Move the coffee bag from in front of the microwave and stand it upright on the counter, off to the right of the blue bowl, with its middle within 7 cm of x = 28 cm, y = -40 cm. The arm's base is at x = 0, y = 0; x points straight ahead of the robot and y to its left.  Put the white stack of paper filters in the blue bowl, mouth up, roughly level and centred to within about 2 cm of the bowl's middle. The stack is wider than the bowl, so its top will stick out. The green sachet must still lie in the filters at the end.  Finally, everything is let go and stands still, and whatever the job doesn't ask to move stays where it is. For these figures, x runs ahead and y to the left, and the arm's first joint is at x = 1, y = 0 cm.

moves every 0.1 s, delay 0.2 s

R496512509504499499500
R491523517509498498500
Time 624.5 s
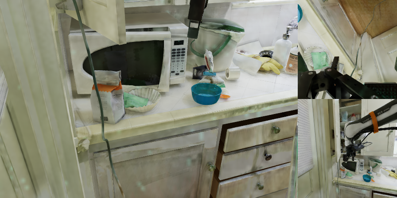C530 R525541392493599514475512404088e647468360

R490524519510498498500
R486530523512497498487
R484532528514497498487
R482535532516496497490
R485527525512497498500
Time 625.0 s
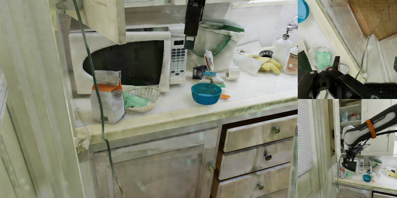C530 R523549397496597523479521405081e643467361

R485528525512496498487
R484528527513495498487
R483532531515494497489
R486526524511496498500
R485529524510495498487
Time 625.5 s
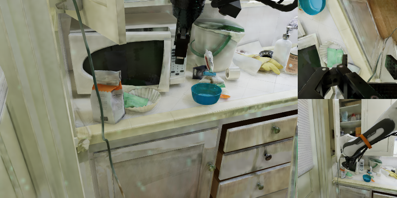C530 R519560406499593538486537408063e633465362

R484530526510493498487
R483534529511491498490
R486528522508493499500
R485530521506492499488
R484531522506491499488
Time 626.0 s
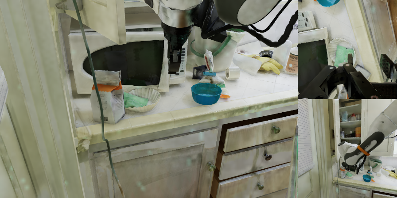C530 R516571416500587550496550413049e622463365

R482535525506489499490
R485529519504492500500
R484533518502491500494
R481534519502490500494
R478537521502488501500
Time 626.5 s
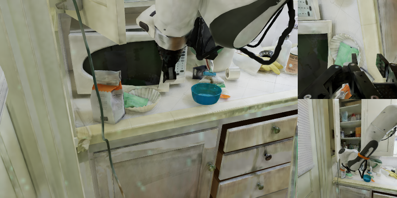C530 R512582424497583556508556417036e611463371

R481529516500491501500
R479532517499491502500
R478530518498491502500
R478530519498491503500
R480529518497492502500
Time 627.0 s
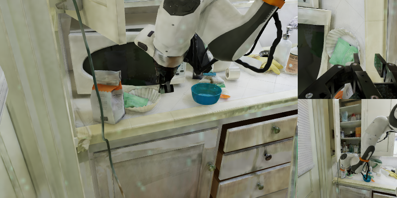C530 R508594430491582557519558421031e602465379

R483521514498495502500
R484517512498496502500
R485514510498497503500
R487512510498497503500
R489511510498497503500
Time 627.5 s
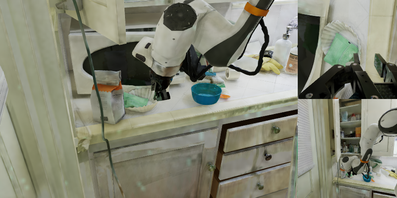C530 R504603435487582555526556422031e595468388

R490510509498497503500
R490509508499498503500
R490508508499498503500
R490508508498498503500
R491506507498498503500
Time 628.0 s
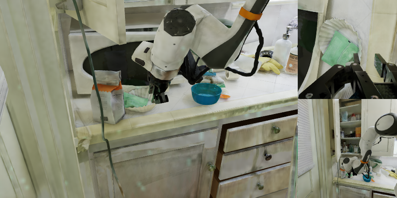C530 R503607437484583554528556422031e592470391

R492503506498499503500
R493501505
R494500503
R494499503
R494499503
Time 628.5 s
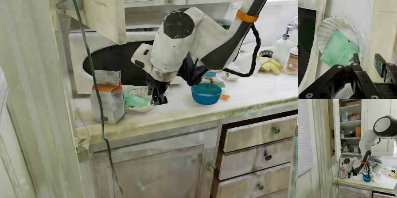C530 R502609438483583553529555422031e590471393

R495499503
R497500502
hold
hold
hold
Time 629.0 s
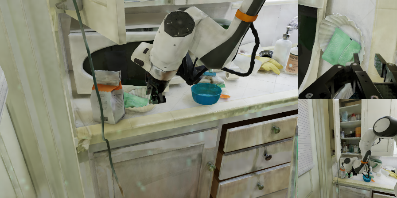C530 R501609439481583552528555421031e590472394

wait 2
R498509505
R497519510
R495528515
R494535517
R492535516499500499500
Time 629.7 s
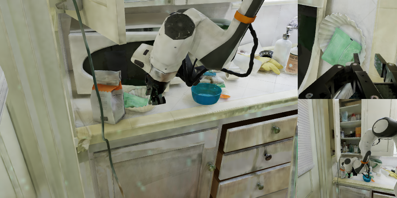C530 R500611440481583552528556422031e588473396

R491532514
R491524511
R492518509
R494510505499500500469
R496504503499500500469
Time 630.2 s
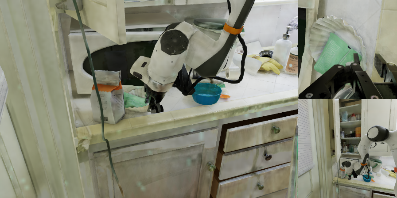C530 R499622446482584552528555421031e582479403

R497501501500499500472
R498499500500499500481
R499499500500499500490
hold
hold
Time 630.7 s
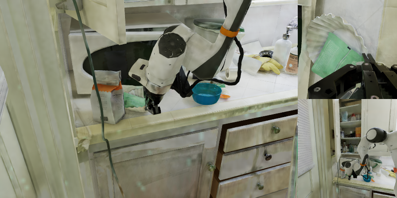C530 R498624447482584551528554421003e580481405

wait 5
R504491498
R509484496
R514474494
R521466493
R521471494
R519478495
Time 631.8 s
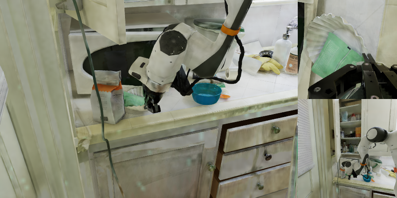C530 R498622446480584551529554421003e581480404

R516487496
R514493496
R512496497
R511496497
R508496498
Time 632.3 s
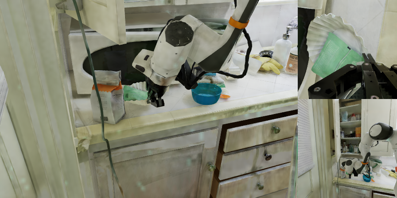C530 R500616445480583551529555422003e586476400

R505496498
R503497498
R501498499
hold
hold
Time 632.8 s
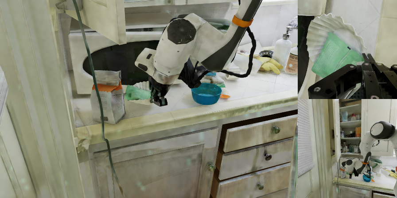C530 R503615445481584551529554421003e587474399

R498501500
R498502500
R498502500
R499502501
R499502501
R499502501
R499502501
R499502501
R499502501
R499502501
R499501501
hold
R498500501
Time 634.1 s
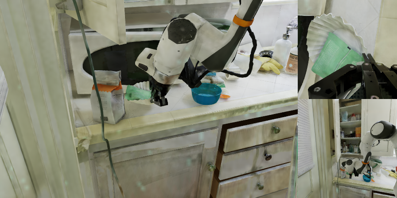C530 R503615444481584551529554421003e587474399

R498500501
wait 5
R513496492501506500497
R525493485501511500497
R525493485501510500497
R534487480502511501497
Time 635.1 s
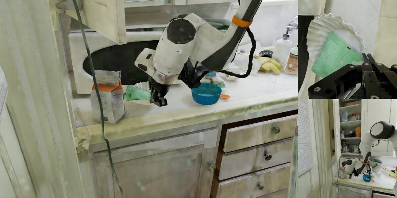C530 R503616444482584551528554420003e587474399

R540482478502513501497
R548479474502515502497
R540480479503512501497
R543478481503512502497
R547477484503514502497
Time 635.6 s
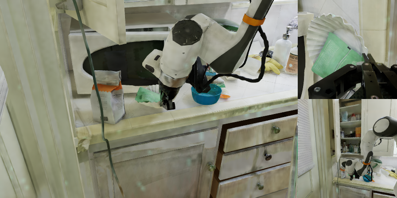C530 R513615438489585551517553417003e591471393

R552476483503516502497
R543479487503512502497
R544477493503513502497
R547476499502515502497
R551475503502518503497
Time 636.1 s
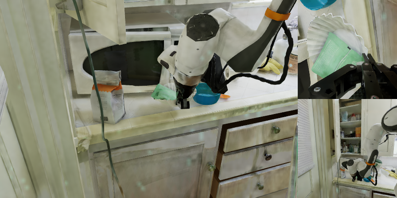C530 R525610433495585553505553415003e600466384

R551475515501518503497
R548477525501517503497
R545478532500517502497
R538485538499516502497
R531491541498515502497
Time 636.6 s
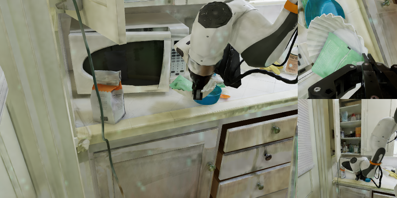C530 R539604437504585553486553416003e610464377

R526496542497514502497
R516498531497510502497
R508508525497509502497
R502516518497508502497
R500522516496508502497
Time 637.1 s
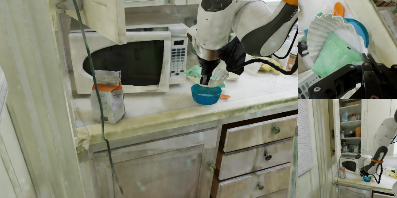C530 R550601452512585551470552420003e613463378

R499519512497506502497
R498519508498504503497
R497517505499503503497
R497516503500502503497
R497514502500501503497
